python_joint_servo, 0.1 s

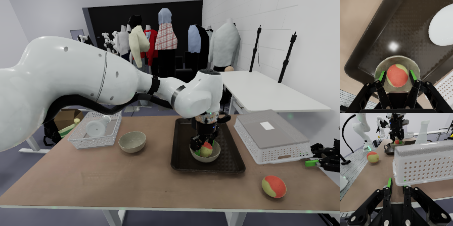R joints -21 34 -27 -113 57 72 -158, 423 -549 26, 8 96 -26, 100 -10 -3, 34. L joints -37 39 -18 -81 16 120 -93, 475 -157 39, 6 -3 -100, 60 -80 6, 78. Camera -15 -42 496, 88 5 -48, 3 -100 -5
right.servo_j([-0.359, 0.590, -0.479, -1.980, 0.989, 1.263, -2.755])
right.gripper.move(0.034)
left.servo_j([-0.642, 0.674, -0.310, -1.405, 0.286, 2.100, -1.623])
left.gripper.move(0.078)

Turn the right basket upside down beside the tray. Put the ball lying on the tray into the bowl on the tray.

right.servo_j([-0.308, 0.497, -0.510, -2.039, 0.936, 1.419, -2.739])
left.servo_j([-0.641, 0.663, -0.313, -1.397, 0.282, 2.082, -1.621])
